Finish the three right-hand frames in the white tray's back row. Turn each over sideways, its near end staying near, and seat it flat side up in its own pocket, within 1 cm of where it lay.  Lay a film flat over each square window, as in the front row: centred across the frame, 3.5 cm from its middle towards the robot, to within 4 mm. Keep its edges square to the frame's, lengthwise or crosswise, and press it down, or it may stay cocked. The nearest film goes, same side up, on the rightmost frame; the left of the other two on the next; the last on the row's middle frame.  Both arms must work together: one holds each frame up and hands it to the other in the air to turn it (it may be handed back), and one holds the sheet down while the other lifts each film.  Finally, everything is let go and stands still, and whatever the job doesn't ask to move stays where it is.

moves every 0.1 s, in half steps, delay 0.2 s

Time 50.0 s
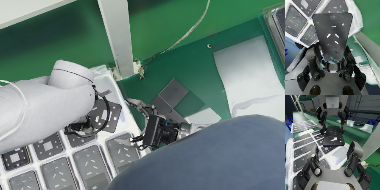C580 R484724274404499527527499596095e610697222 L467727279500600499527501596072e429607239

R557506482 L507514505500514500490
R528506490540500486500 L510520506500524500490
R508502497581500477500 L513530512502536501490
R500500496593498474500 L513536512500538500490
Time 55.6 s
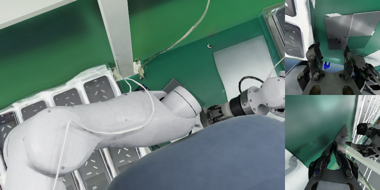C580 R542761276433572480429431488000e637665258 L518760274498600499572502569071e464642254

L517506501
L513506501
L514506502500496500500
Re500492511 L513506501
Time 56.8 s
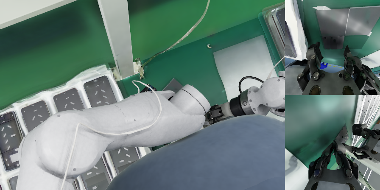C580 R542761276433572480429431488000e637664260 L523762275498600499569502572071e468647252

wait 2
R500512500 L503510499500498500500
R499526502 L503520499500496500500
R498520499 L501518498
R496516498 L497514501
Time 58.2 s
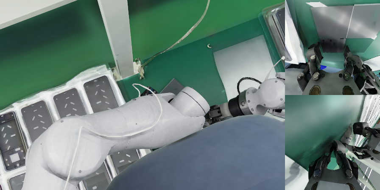C580 R542767277433571481430430488000e635668260 L524767274499600499568502573071e469653251

R513516490 L494504498
R513516490 L494504498
R513516490498502495500 L494504498
R513516490498502495500 L494504498
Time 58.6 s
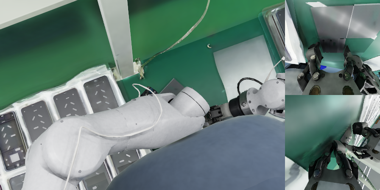C580 R542767277431570481431429487000e635667261 L524767274499600499568502573071e469653251

R513516490498500495500 L494504498
R513516490499500493500 L494504498
R513516490499500493500 L494504498
R513516490 L494504498
R513516490 L494504498
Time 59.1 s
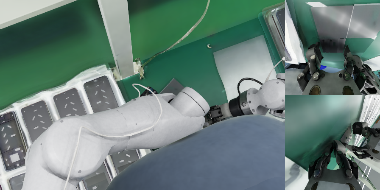C580 R542767277431570481431429488000e635667261 L524767274499600499568502573071e469653251

R513516490 L494504498
R513516490 L494504498
R513516490 L494504498
R513516490 L494504498
R513516490 L494504498
R513516490 L496502500
R513516490 L497500501
R513516490 L497500501500498500489
R513516490 L497502501500498500489
R513516490 L497502501500500500491
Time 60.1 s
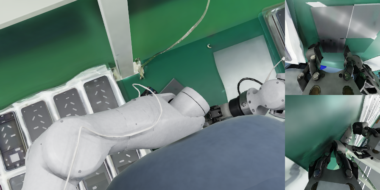C580 R542767277431570481431429488000e635667261 L524767274499600499568502573070e469653251

R513516490 L497502501
R513516490 L497502501
R513516490 L496502500
R513516490 L496502500
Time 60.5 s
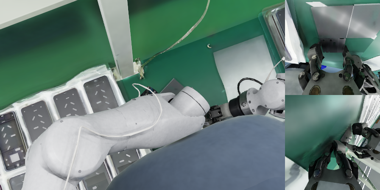C580 R542767277431570481431429488000e635667261 L524767274499600498568502573063e469653251

R513516490 L496500500500500500489
R513516490
R513516490
R513516490
R513516490
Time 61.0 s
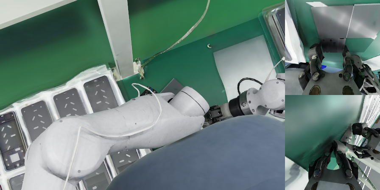C580 R542767277431570481431429488000e635667261 L524767274499600498568502573062e468653251

R513516490 L497500501497500503490
R513516490 L497498501493500506490
R513516490 L499496502492500510490
R513516490 L499494502492500510490
R513516490 L499490502495500507490
R513516490 L499488502
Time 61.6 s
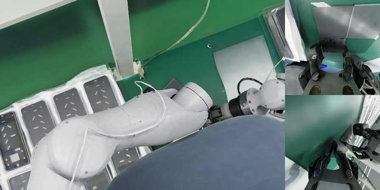C580 R542767277431570481431429488000e635667261 L524766274496600495568507573062e471653250

R513516490 L500474500
R513516490 L502462501
R513516490 L493464501499516497506
R513516490 L480474501499532497500
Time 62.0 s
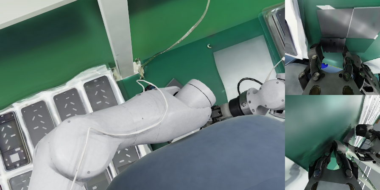C580 R542767277431570481431429488000e635667261 L523763274492599493567511573062e471651251

R513516490 L472478499499538497500
R513516490 L470478499499540497500
R513516490 L470480499500540500500e497444512
R513516490 L468482498500540500500e506440511
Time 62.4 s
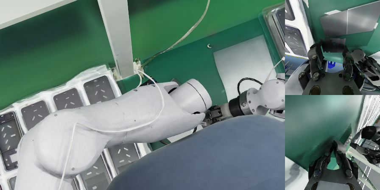C580 R542767277431570481431429488000e635667261 L519758274493600494582509556062e467644253

R513516490 L467482501500542500500
R513516490 L465484501500540500500
R513516490 L465486501500538500500
R513516490 L464490498500538500500
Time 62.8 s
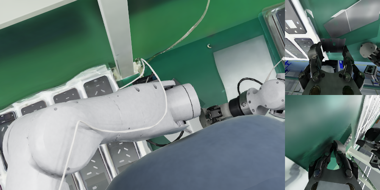C580 R542767277431570481431429488000e635667261 L513755274493600496595508530062e466635255

R513516490 L463492500500540500500
R513516490 L464492498500540500500
R513516490 L463494500500540500500e477484499
R513516490 L464494498500538500500e468490498
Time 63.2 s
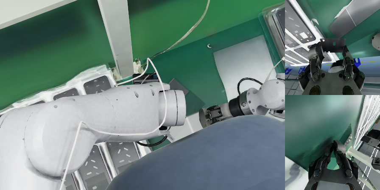C580 R542767277431570481431429488000e635667261 L506753274493600498600507502062e465627255

R513516490 L467496497499536497500
R513516490 L469498496498538499500
R513516490 L462498504500538500500
R513516490 L465500505500540500500e476494496
